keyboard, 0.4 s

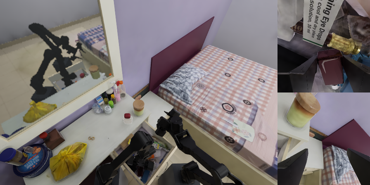R 153 742 418, -30 41 86, 55 -66 50, 64. L 8 1108 191, -5 98 -18, 97 1 -25, 37. Camera 885, 0 77 64, 100 0 0

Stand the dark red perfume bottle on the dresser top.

L> d2 r18 w5 x7
